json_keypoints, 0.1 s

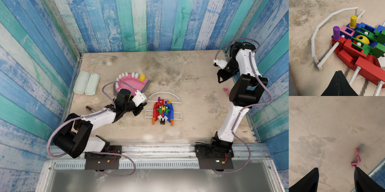R 395 -405 123, 0 0 -100, 50 -86 0, 44. L 256 69 86, 40 -73 -55, -87 -49 1, 0. Camera -176 59 924, 50 1 -86, -1 -100 -2
{"right": {"points": [394.7, -405.1, 243.2, 378.5, -377.7, 123.2, 410.7, -432.8, 123.2]}, "left": {"points": [208.3, 156.9, 152.2, 247.6, 64.5, 85.8, 265.1, 74.2, 85.6]}}

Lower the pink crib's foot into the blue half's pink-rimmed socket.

{"right": {"points": [404.5, -428.8, 218.1, 378.1, -408.5, 98.3, 417.0, -460.4, 98.5]}, "left": {"points": [208.4, 156.9, 152.2, 247.6, 64.5, 85.8, 265.0, 74.2, 85.5]}}
